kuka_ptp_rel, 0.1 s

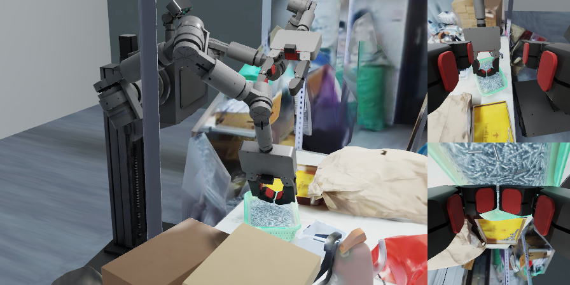R joints 27 90 -58 -71 0 -42 -76, 526 -129 78, 0 49 -87, -100 1 0, 1. L joints -165 -90 103 -84 -85 110 24, 479 32 448, -10 -83 -55, -99 15 -3, 106. Torso joints 503. Base. Head 3 49. Camera 888 -1708 884, -33 88 -34, 94 35 0

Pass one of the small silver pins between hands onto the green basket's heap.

R: PTP_REL {A1 -0.16, A2 0.00, A3 0.00, A4 0.00, A5 -0.04, A6 0.06, A7 -0.06}
R: GRIP(0.0)
L: GRIP(105.3)
